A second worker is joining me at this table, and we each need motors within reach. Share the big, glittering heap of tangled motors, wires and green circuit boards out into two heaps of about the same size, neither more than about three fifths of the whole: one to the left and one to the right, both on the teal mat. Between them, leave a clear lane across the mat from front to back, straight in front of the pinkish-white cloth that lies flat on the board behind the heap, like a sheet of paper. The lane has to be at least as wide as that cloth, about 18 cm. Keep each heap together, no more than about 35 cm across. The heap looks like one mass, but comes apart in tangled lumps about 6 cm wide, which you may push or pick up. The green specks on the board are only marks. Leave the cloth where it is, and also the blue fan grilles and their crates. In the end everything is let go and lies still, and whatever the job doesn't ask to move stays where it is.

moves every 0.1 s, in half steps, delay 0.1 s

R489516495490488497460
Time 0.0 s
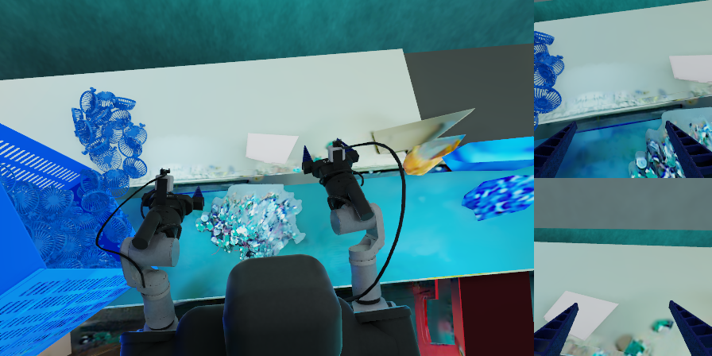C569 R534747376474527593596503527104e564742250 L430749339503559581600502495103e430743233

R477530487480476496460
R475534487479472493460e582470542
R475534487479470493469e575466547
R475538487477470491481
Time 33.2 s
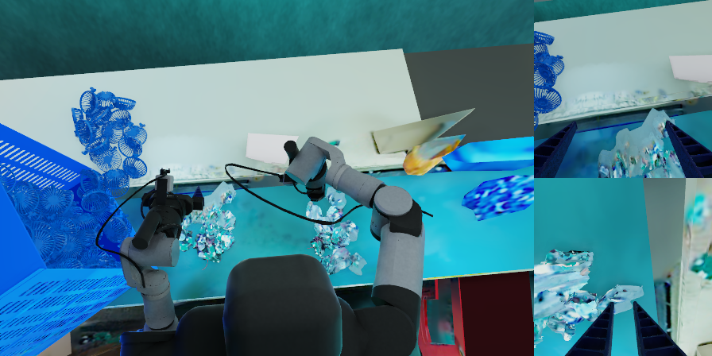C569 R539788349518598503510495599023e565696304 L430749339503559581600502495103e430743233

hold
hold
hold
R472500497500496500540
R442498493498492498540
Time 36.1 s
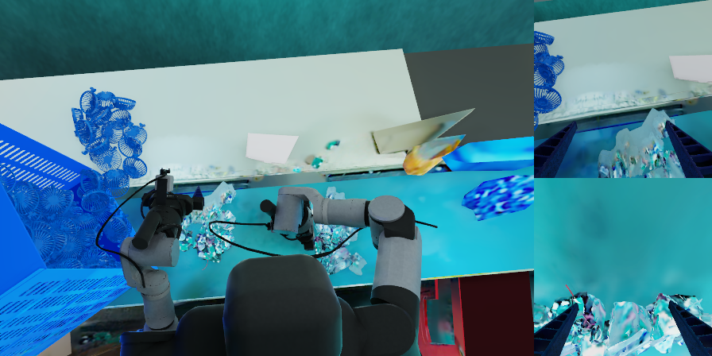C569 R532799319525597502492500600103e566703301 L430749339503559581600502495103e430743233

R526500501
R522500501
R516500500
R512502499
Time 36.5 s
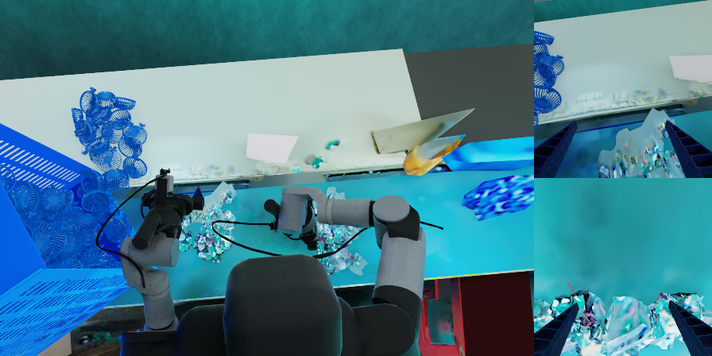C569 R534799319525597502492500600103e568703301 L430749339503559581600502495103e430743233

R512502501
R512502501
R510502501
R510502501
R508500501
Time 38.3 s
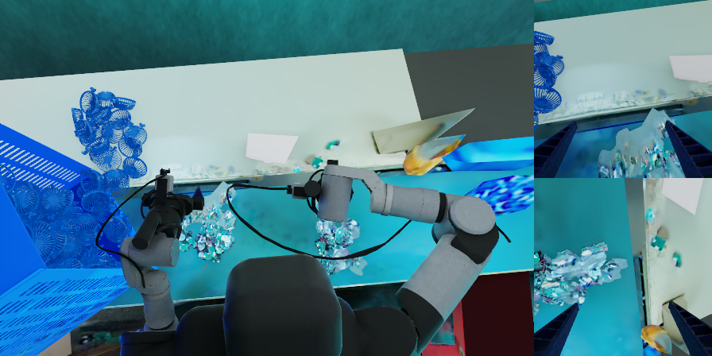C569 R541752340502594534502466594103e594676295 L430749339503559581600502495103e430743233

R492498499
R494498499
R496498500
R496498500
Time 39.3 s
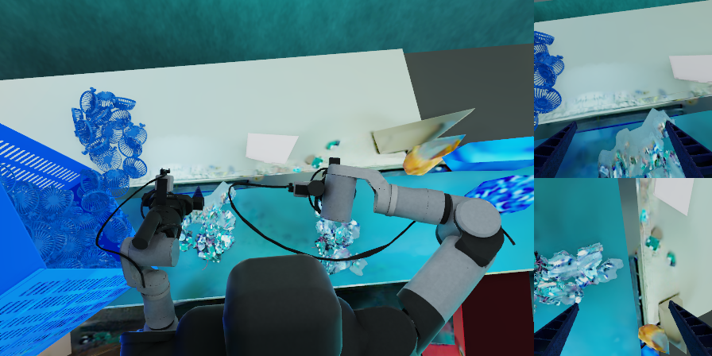C569 R540751339501594534502466594103e595675294 L430749339503559581600502495103e430743233

hold
hold
hold
hold
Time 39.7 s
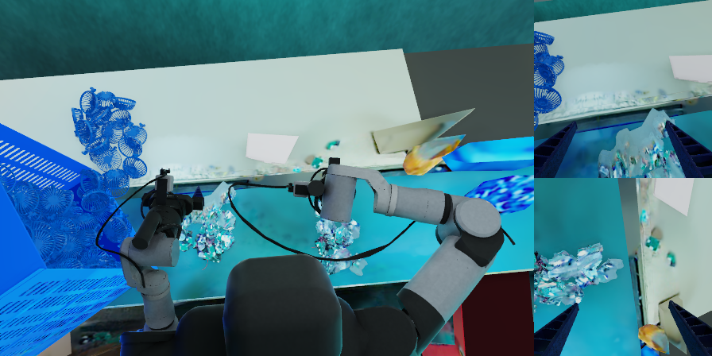C569 R540751339501594534502466594103e595675294 L430749339503559581600502495103e430743233

hold
hold
hold
hold
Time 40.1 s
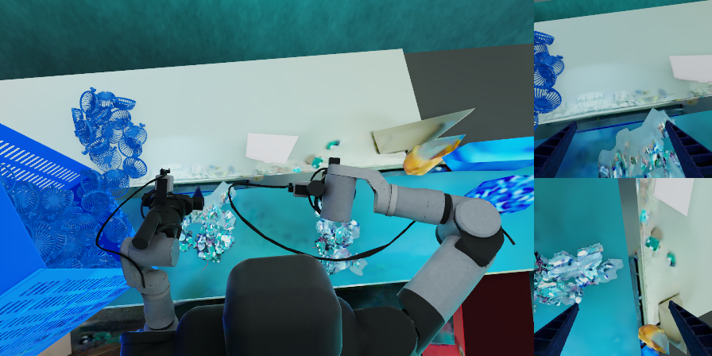C569 R540751339501594534502466594103e595675294 L430749339503559581600502495103e430743233

done
